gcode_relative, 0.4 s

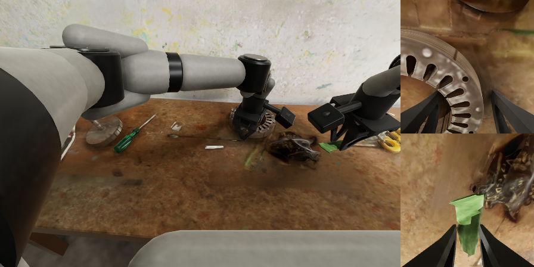R 353 -247 109, 0 1 -100, 96 26 0, 24. L 485 -80 12, 0 -1 -100, -87 50 -1, 54. Base. Camera 64 58 434, 70 0 -72, 0 -100 0

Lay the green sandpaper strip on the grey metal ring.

T1 G91 G1 X0.0 Y0.0 Z0.0 A0.0 B0.0 C0.0 S0.0
T2 G91 G1 X-9.6 Y1.1 Z14.5 A0.7 B1.0 C-0.7 S55.7
